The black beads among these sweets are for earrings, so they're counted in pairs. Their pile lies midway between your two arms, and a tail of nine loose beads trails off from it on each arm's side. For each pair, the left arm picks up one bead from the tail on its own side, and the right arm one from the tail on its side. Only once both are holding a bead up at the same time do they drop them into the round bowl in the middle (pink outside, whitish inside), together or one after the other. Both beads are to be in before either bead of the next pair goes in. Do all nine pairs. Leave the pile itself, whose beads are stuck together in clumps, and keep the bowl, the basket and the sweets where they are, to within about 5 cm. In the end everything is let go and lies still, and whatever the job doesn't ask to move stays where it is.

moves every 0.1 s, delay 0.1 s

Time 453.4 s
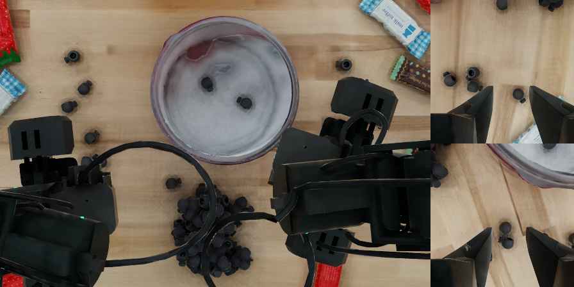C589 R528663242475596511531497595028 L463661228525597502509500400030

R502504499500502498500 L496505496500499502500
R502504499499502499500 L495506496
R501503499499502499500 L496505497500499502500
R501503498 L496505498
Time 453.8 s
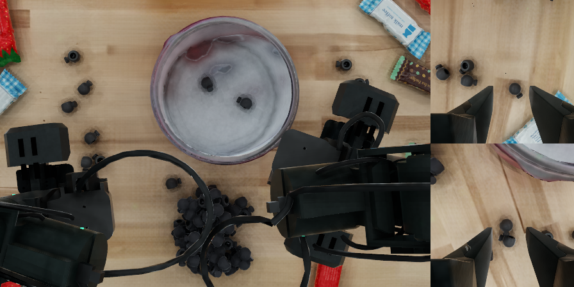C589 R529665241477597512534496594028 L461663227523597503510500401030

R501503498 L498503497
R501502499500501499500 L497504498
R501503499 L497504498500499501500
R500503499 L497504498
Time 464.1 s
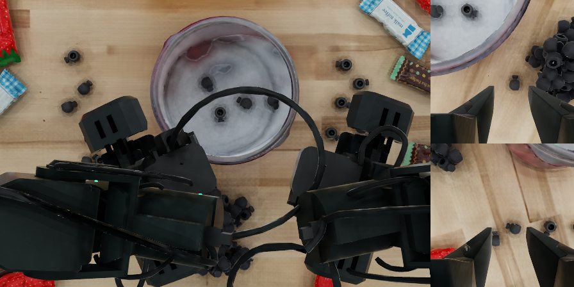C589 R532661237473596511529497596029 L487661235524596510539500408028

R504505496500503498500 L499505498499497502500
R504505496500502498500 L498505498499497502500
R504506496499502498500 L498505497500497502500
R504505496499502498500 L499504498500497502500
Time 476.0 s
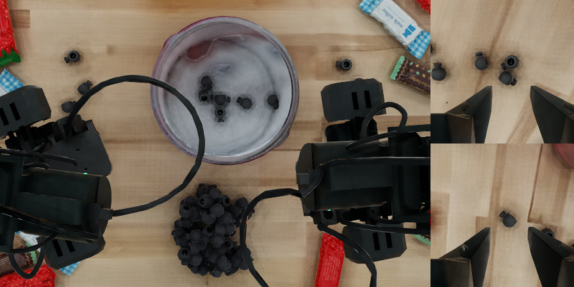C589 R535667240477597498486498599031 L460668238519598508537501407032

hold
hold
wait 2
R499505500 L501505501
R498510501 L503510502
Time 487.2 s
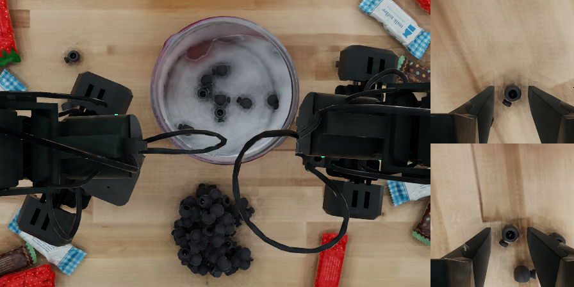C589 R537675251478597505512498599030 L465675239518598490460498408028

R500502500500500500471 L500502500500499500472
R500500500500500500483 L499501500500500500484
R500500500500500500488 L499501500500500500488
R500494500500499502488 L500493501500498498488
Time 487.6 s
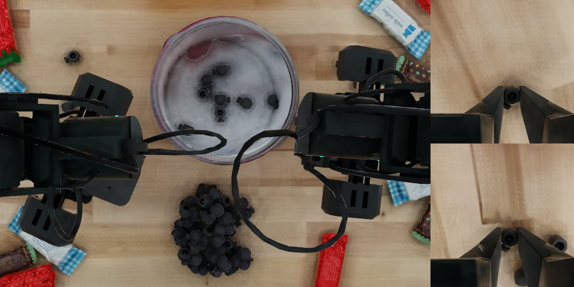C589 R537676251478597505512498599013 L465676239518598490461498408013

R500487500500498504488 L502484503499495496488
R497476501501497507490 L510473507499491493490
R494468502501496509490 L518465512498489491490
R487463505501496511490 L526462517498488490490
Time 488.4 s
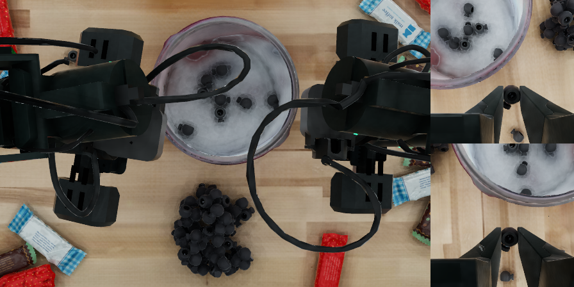C589 R528656254457590503504498600013 L481654249541591494486500401013

R474477510500496510490 L526478516498488490490
R485488506500497506490 L515488508498493494490
R494495502 L505497503499497498490
hold
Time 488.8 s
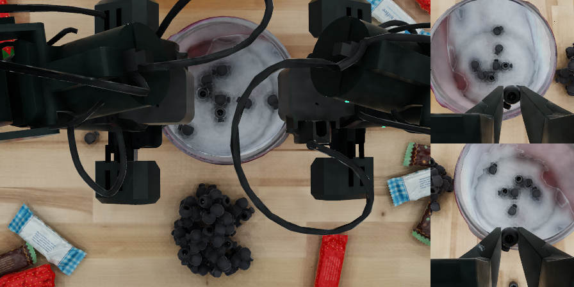C589 R520648257447585501499498600013 L490647254551586499500499400013

hold
hold
R497504502 L502505501
R493508503 L505508504
R491510503 L507511504
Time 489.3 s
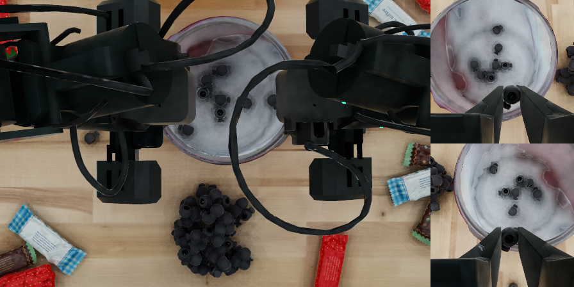C589 R519650257448585501499498600013 L490648255550586499500499400013

R490509504 L507511504
R490508504 L507511504
R490508504 L506511503
R490508504 L505512503
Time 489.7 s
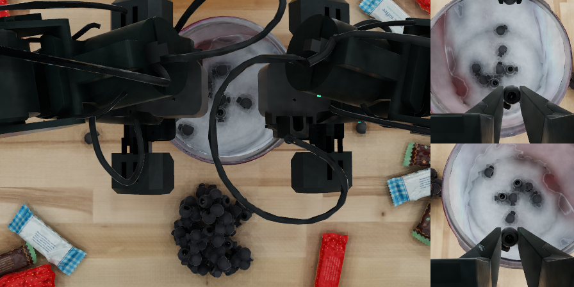C589 R516654259448585501499499600013 L493653256550586499500499400013

R491509504 L505511504
R491509504 L506512504
R491509504 L506511504
R492510503500500500521 L506511504500501500518
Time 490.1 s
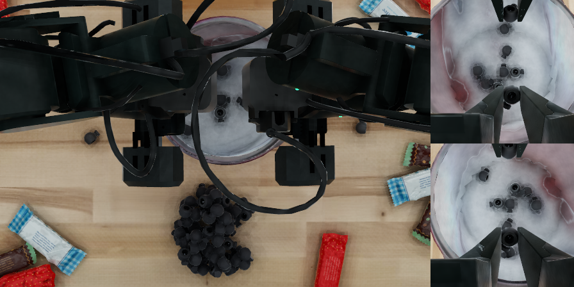C589 R512658260448585501499499600013 L495658258550586499500499400013

R492510503500500500521 L506511504500501500518
R495505502500500500517 L504507502500500500515
R498502501 L502502501
R504493499 L496493498
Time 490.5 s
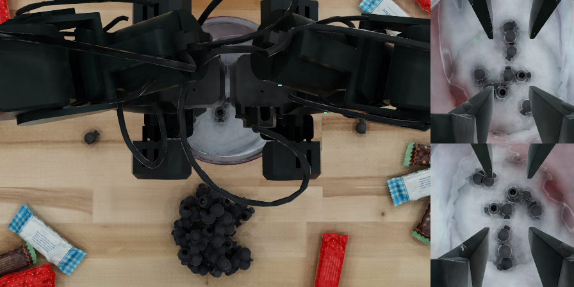C589 R510661261448585501500499600032 L497661259550587498499499400030

R510486497 L490486497
R517481495 L483482494500500501500
R523483494500500499500 L477483492
R520488495500500498500 L480489493500499502500
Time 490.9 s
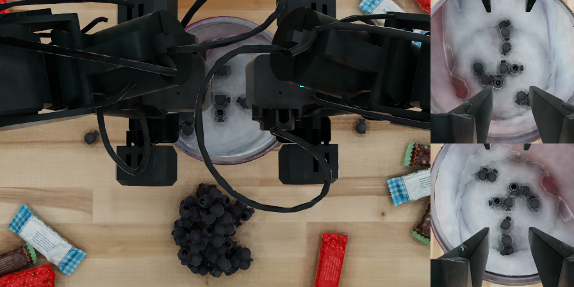C589 R515655260448585501500499600032 L492656257550587498499499400030

R515494497500500497500 L485494495500498502500
R513498497500500497500 L487498496500498503500
R514499496500500497500 L487500495500499504500
R513500497500500496500 L487501495500499504500
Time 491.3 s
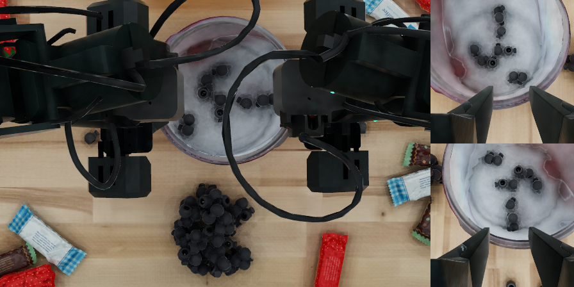C589 R521653258452587500499499600032 L486653255546589499501499400030

R513501497500500496500 L487501496500498504500
R513502497501500496500 L487503496500498504500
R513503497501500497500 L488504496500498504500
R513505498500500496500 L488505495500499503500
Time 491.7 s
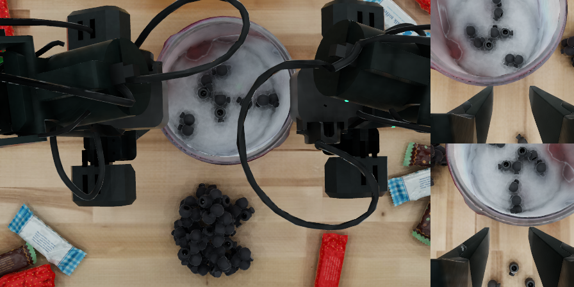C589 R526654257456590501499498600032 L481654253541591500503499400030

R512504497500500496500 L488504496500499503500
R512505497500500496500 L488505496499498504500
R513506496500500497500 L489505496500498504500
R512506497500500497500 L488507496500498504500
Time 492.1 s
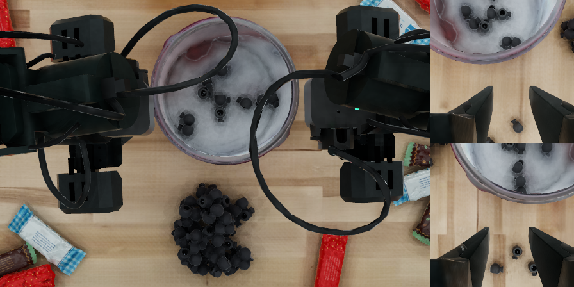C589 R531655256461592501499498600032 L476656252537593500505499400030

R511506497500500496500 L488507496500499504500
R511507497500500496500 L489507496499499504500
R512508498500500496500 L489508496499498504500
R511508498500500497500 L489508497500498503500
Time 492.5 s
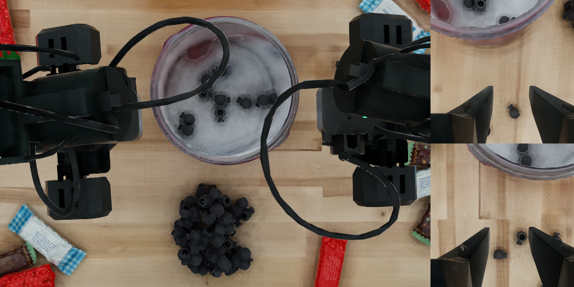C589 R536658255466594501499499600033 L471658250531595501507498400030

R510507498500500497500 L489508497500498503500
R506504498 L493505498
R506504498500500498500 L495505498500499502500
R507505499500500498500 L494505498500499503500
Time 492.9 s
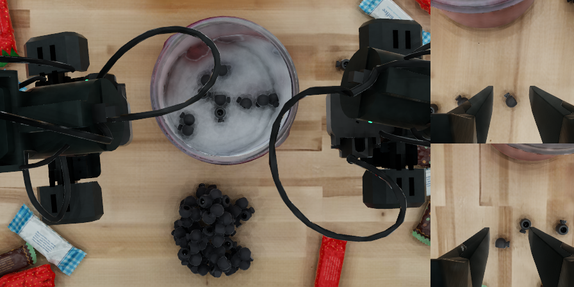C589 R540661254470595501498499600033 L468661249528596501509499400030

R507505499500500498500 L493506498
R505505499500500498500 L494505498500499502500
R505505499500500498500 L494505498
R505504499500500498500 L495504498500499502500
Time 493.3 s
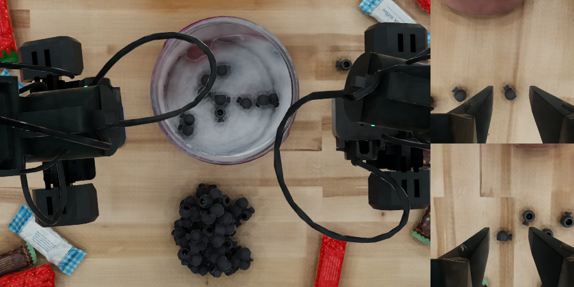C589 R542662254473596501498499600033 L465663248525597501510499400030

R505504499 L495505499
R504504499500500498500 L497504499
R504504499 L497504499500500501500
R503502499 L497503499
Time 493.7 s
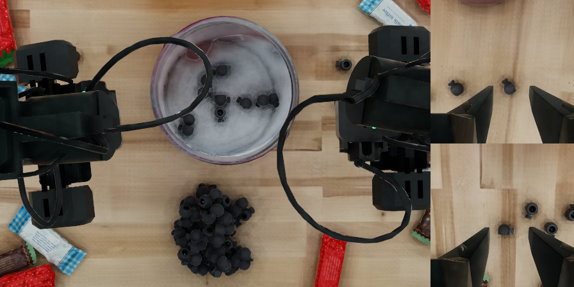C589 R544664253475597501498499600033 L463664247523597501511499401030

R503503499 L496503499500499501500
R503503499500500499500 L496504499
R502502500 L498503499500499501500
R502503500 L498503499
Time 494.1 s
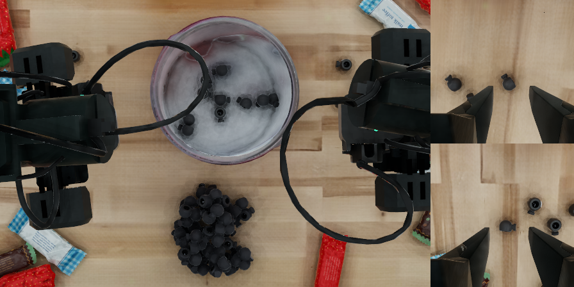C589 R545665253476597501498499600033 L462666247521598502512499401030

R503504499 L498503499
R504504499 L496504499
R503503499500500499500 L497503499500500501500
R502503500 L497504499
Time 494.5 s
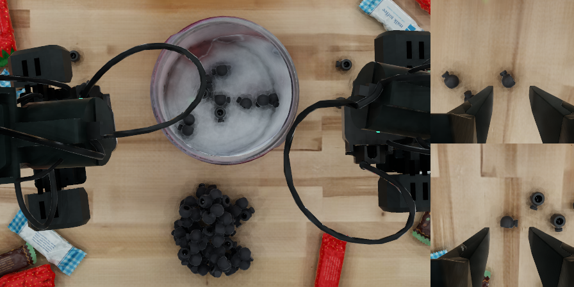C589 R547667253477597501498499600033 L461667247521598502512499401030

R502503500 L497503499
R502502500 L498502499
hold
hold
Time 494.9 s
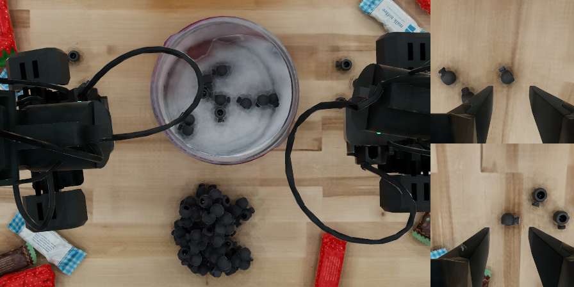C589 R548668252478597501498499600033 L460668246520598501512499401030

hold
R499504501 L502505501
R497510502 L504510503
R497513502 L503513503
R497513502 L503513502
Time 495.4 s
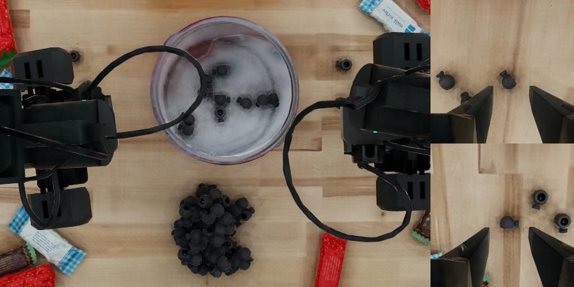C589 R547670253477597501499499600033 L461670247520598502512499401030

R497512501 L503512501
R497510500 L503511501
R499508500 L502508500
R499505500 L500506500
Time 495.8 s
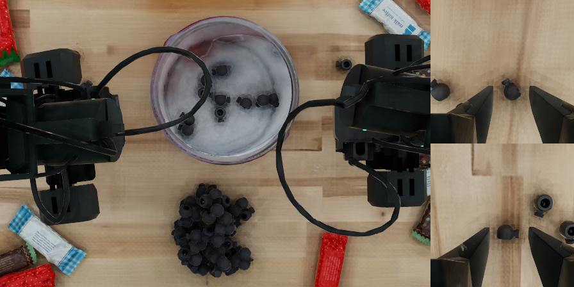C589 R546674253477597501499499600033 L462675247520598502512499401030

R499503499500500500468 L500503500500500500470
R500502499500500500468 L500502500500500500470
R500501500501500500480 L500501500500500500483
R500500500501500500483 L500501500500500500486
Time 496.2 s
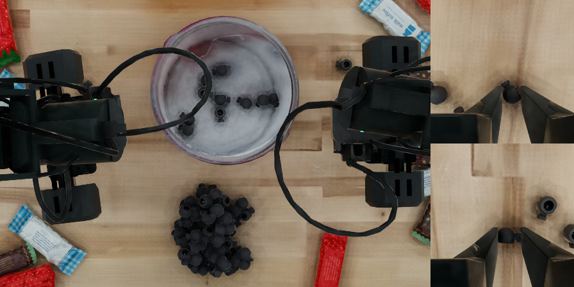C589 R546675253477597501499499600019 L462676247520598502512499401015

R500492500500500502483 L500494500500501498486
R500484500500500504483 L500488500501502496486
R489473503500499507490 L506478502501503493490
R480465505500499509490 L511471504500504491490
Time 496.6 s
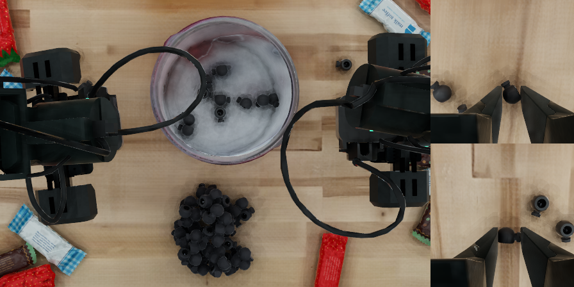C589 R545671254474597502499498600019 L463673247524597502511499401015

R468463507500500511490 L518468506500504489490
R462466509500500511490 L523469507501504489490
R470477506500500508490 L518478506501503493490
R482486504500500504490 L512487504500502496490
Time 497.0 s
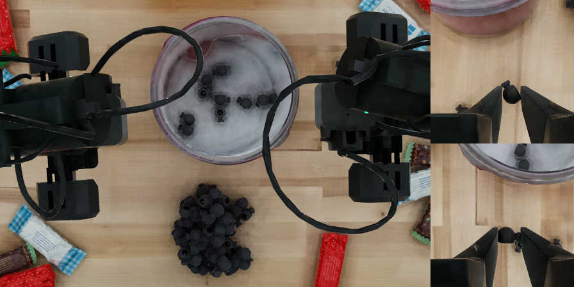C589 R533658256461592501499499600019 L470661250537593501505499400015

R488492502501500502490 L508493502500501497490
R488491502501500503490 L508493502500501497490
R490493503500500503490 L507493503
R491493502 L507494502500501498490
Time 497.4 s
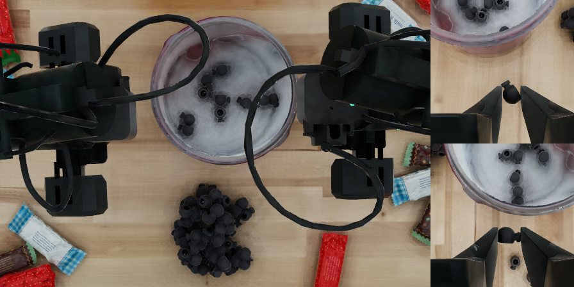C589 R528655257457590501499498600019 L473658251541591500504499400015

R492494502500500502490 L506495502500501497490
R492495501 L505496501
R493495501500500502490 L505496501500501498490
R495496501 L504497501
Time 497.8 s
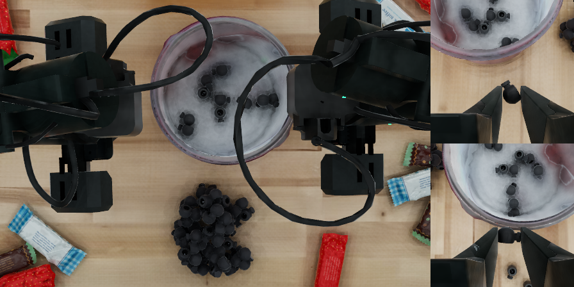C589 R524653258455589501500499600019 L476656252544590500503499400015

R487491503500500505490 L512490504500502495490
R477484505500500509490 L522483507501503492490
R483487504500499507490 L517487505501503494490
R494495502 L506496502
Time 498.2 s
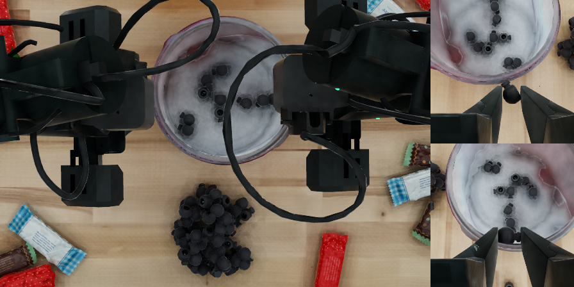C589 R519649259448585501500499600019 L481652254550587499500499400015

hold
hold
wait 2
R497504500 L505500501
R494506501 L510500503
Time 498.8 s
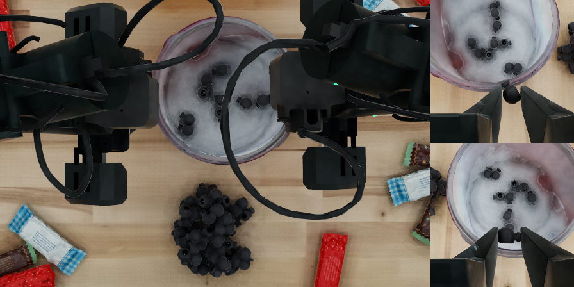C589 R518649260447585501499499600019 L482652254550586499499499400015

R493508501 L513501505
R494508502 L513502505
R494508502 L512504504
R494509501 L513504504
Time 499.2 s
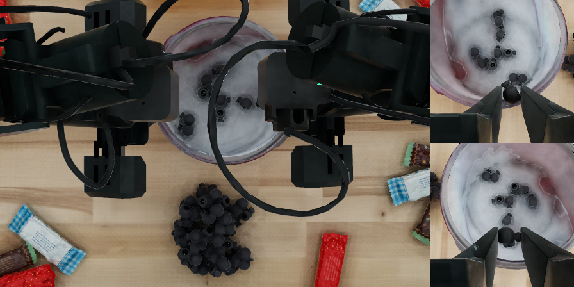C589 R515652260447585500499499600019 L487653256550587499499499400015

R495509501 L512505503
R495509501 L511506504
R494509502 L511507504
R494510501 L511508504
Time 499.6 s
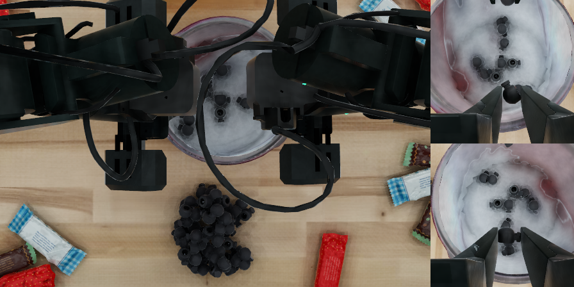C589 R513655260447585500499499600019 L491655257550587499499499400015

R495509502 L510508503
R495508501 L509510503
R495509502500501499514 L509510503500500499517
R494509502500500500511 L509510503500500499517
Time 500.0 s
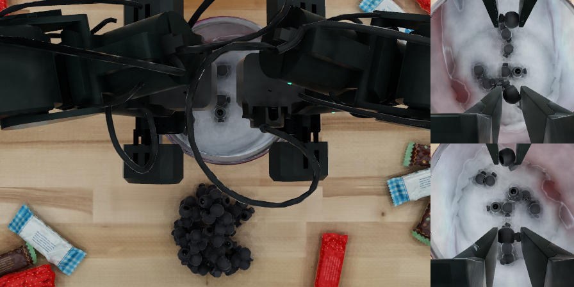C589 R511659261448585500499499600019 L495659258550586499499499400016

R496505501501500500509 L505506502500500500514
R499502500 L501503500
R506493499 L495494500
R511486499 L490488499
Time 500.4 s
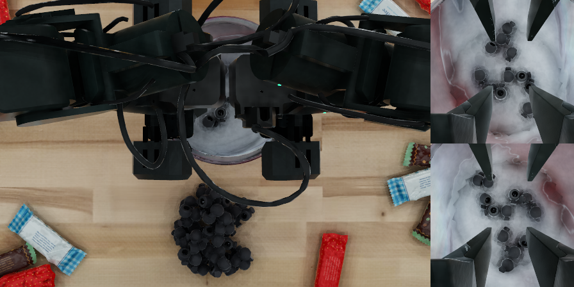C589 R510660261448585501499498600028 L497661259550586499499499400030

R519483499500500499500 L483484500500500501500
R525482498 L478484499
R521489498499500498500 L479489499500500502500
R514496499499500497500 L483494499500500503500
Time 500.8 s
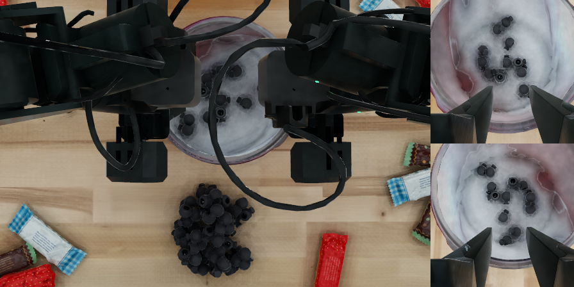C589 R517653261449586501500498600028 L490655259550587499499499400030

R510499499500500497500 L486498499500500503500
R510499499500499497500 L486499500500500503500
R511502499500499496500 L485500500500500504500
R511503499500500496500 L485501499500500504500
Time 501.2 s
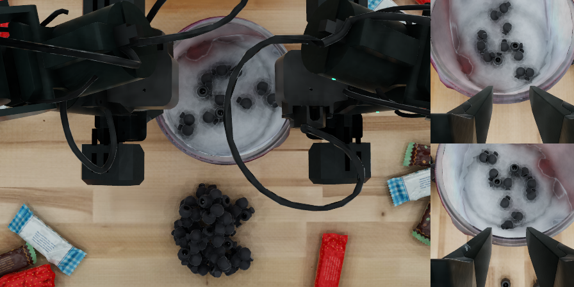C589 R521653261452588500499499600028 L484653258546589498499499400030

R510503500500500497500 L485503499500500504500
R510503500500500497500 L486503500500500503500
R510505499500500496500 L486503499500500503500
R510505499500500496500 L486504499500500504500
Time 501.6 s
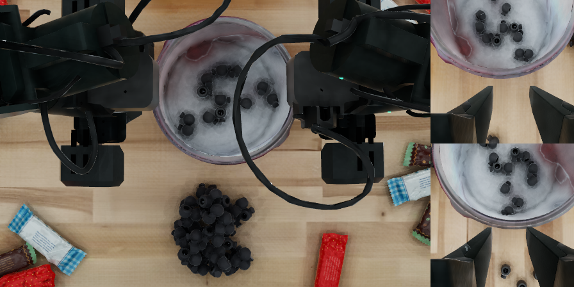C589 R525654260456590500499499600028 L478654258542591498499498400030

R510506499500500496500 L486505500500500504500
R510507499500500496500 L486505499500500504500
R510507500501500496500 L486506499500499504500
R509507500500500497500 L486506499500500503500
